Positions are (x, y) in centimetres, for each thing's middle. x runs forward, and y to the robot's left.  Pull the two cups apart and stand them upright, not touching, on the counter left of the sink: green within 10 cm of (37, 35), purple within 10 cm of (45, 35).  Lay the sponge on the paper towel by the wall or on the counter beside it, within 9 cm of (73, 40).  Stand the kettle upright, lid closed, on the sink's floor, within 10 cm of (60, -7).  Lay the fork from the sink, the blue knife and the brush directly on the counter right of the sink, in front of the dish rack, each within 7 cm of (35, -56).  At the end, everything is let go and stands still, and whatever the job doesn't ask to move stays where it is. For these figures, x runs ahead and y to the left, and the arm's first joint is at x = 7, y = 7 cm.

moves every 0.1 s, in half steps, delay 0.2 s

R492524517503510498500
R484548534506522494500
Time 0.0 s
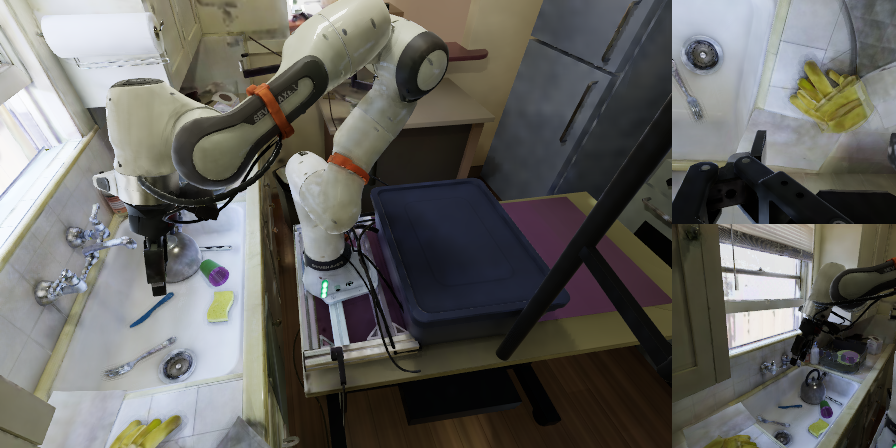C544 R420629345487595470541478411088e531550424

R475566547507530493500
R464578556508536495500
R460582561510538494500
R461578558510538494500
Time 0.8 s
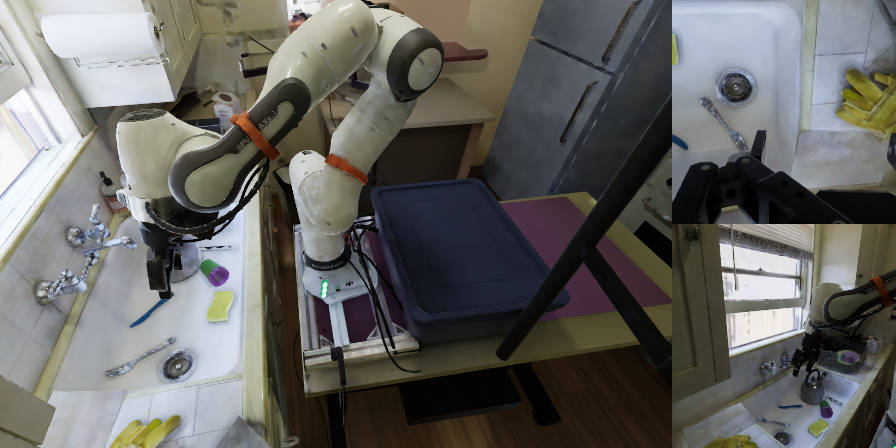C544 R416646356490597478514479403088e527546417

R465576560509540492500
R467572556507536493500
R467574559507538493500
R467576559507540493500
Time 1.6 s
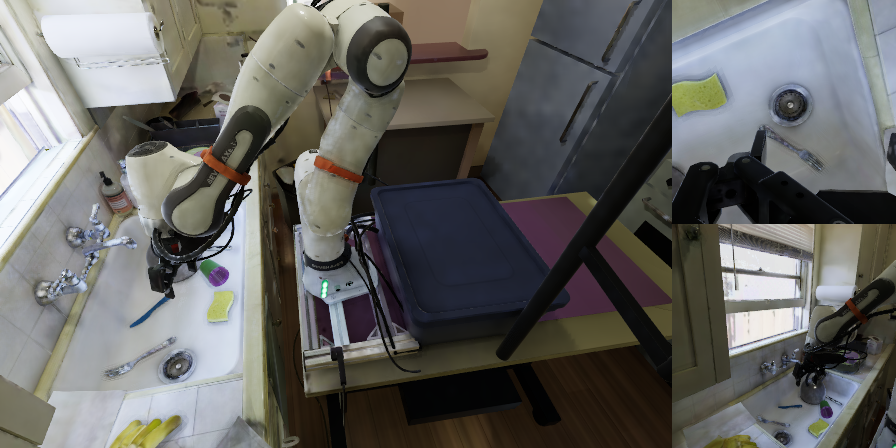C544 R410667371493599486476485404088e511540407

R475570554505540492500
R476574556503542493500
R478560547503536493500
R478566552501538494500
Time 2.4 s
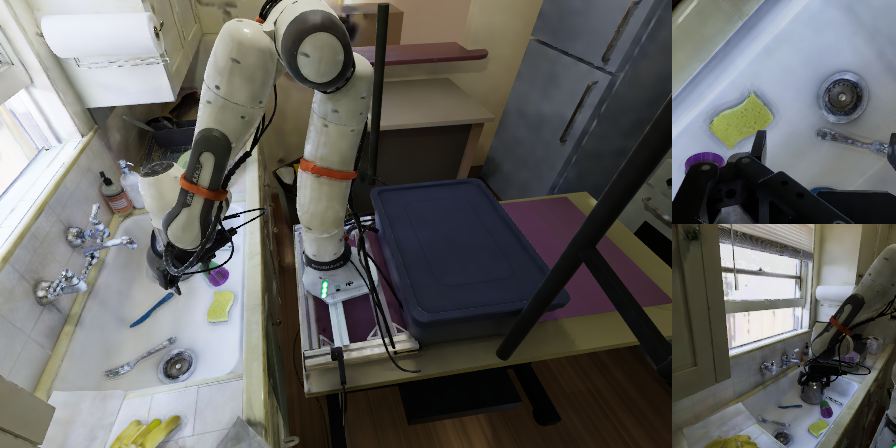C544 R407686386497599490442490419088e489538403

R475554542500538496500
R473562548498542494500
R471568552500546496500
R475556542500538496500
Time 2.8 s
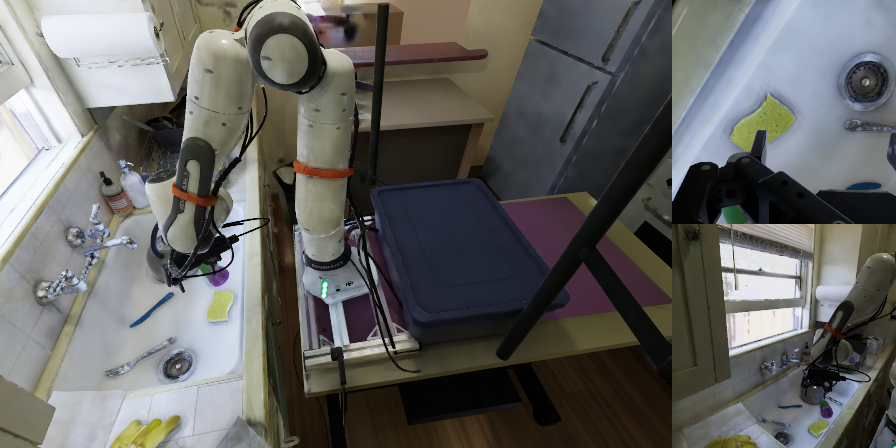C544 R406694392498600490428492432088e478540403

R475562549500540496500
R472568553500546496500
R476554544499538498500
R475562549501540497500
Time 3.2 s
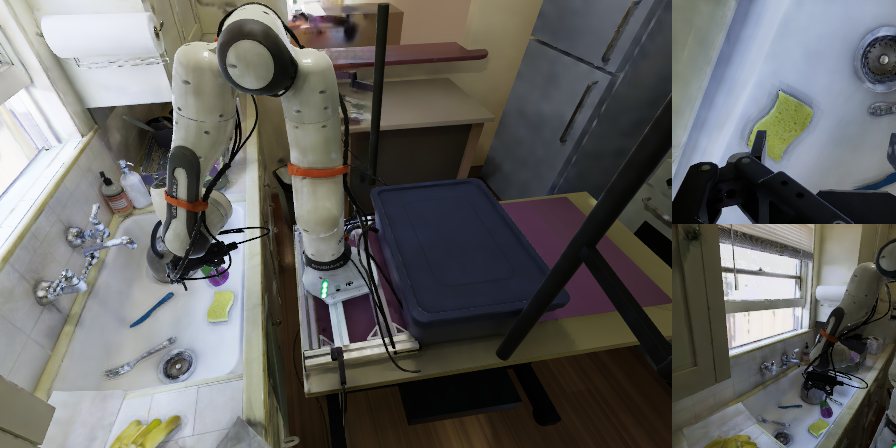C544 R404702398499600490416494447088e467543404

R475568554501546497500
R474578559500552496500
R474586564501554494500
R476572551501542497500
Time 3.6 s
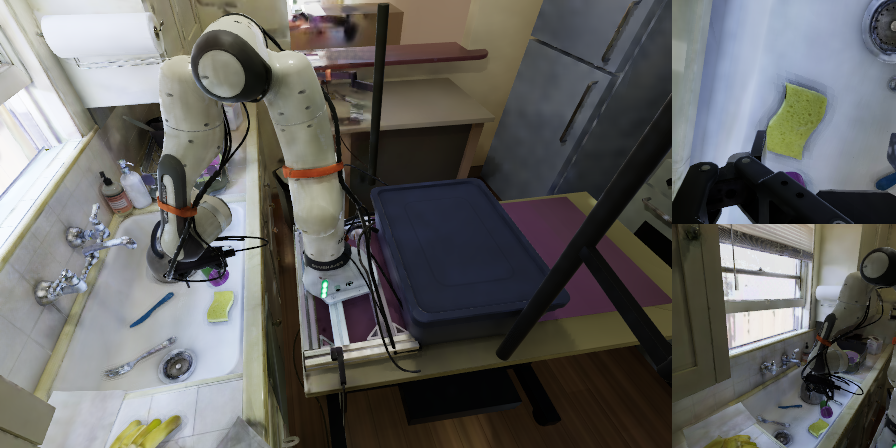C544 R403710405499600491407496465088e456547407

R476578544501538497500
R475584539501538497500
R476586537499538498500
R479568527500528500500
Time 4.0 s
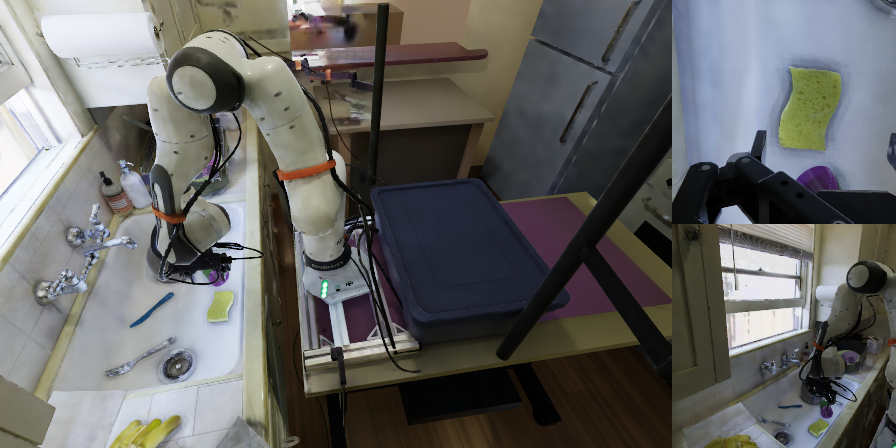C544 R401720412500600491401499485088e445554410

R482564521500522500500
R483556513498518501500
R484550508499514503500
R484546508499512503500
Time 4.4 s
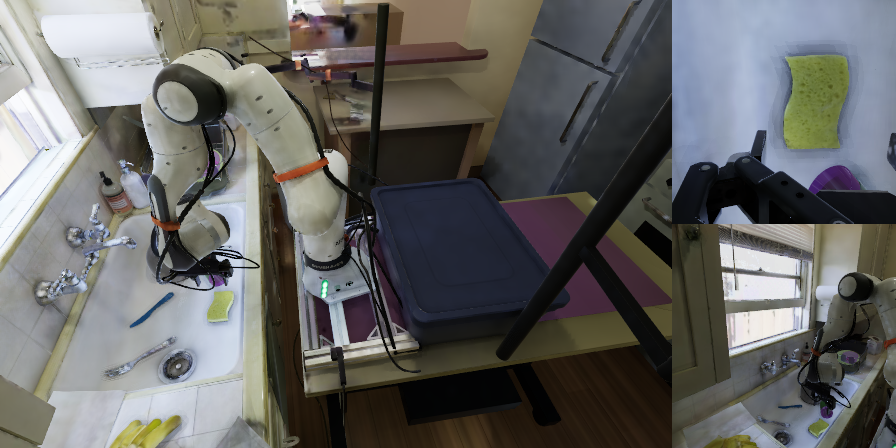C544 R400730416501600491400501497088e436562415

R486540509499512503500
R486534509499510503500
R488528508499510503500
R488524508499508503500
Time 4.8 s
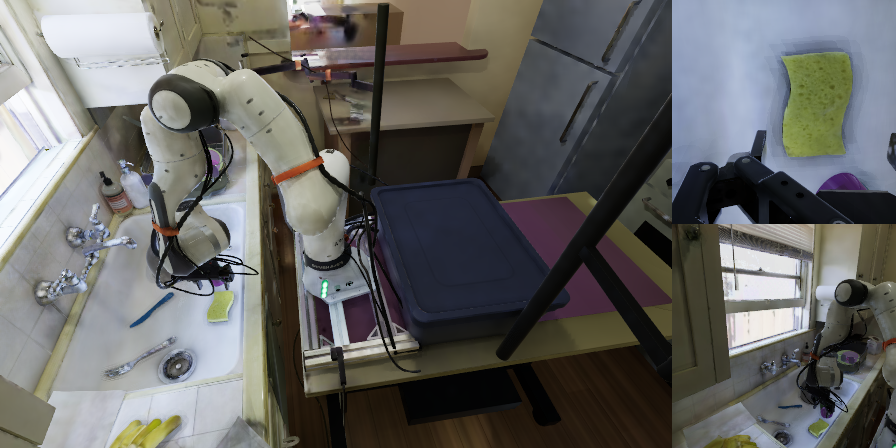C544 R400736417501600491400501501088e431568418

R488522508501508502500
R488522508501508502500
R487518506502508503500
R490512506502506503500
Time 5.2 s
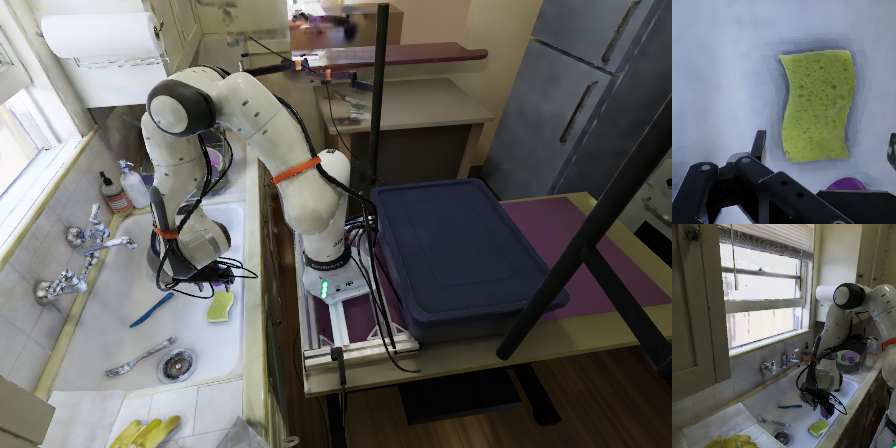C544 R399740417501600490400502503088e429571419

R492508505500506504500
R492504505499506503500
R490502504499506503500
R492500505
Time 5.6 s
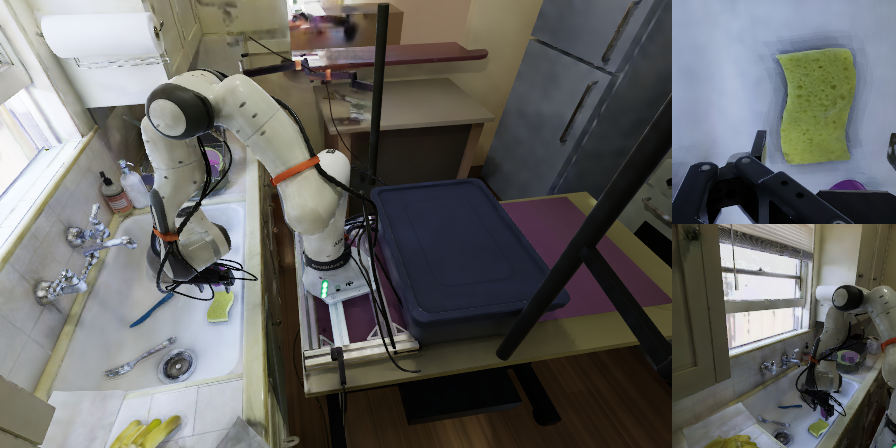C544 R399741417501600491400501504088e428573420

R493500504
R497500502
hold
hold
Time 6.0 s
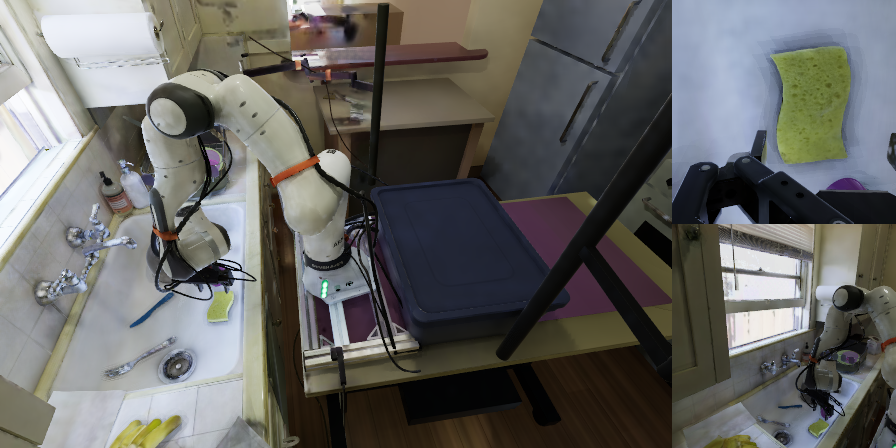C544 R398741418500600491400500506088e428573421

hold
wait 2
R501526497496500500500
R501554494488500500500
R502552496488500500500
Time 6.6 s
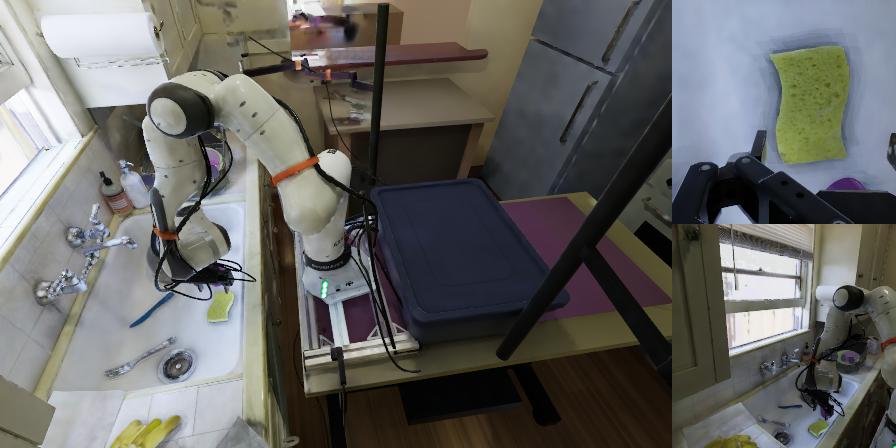C544 R398741418499600490400500507088e428574422

R503564501488500500500
R499564503491498501500
R496562498494496502500
R497546495495496503500
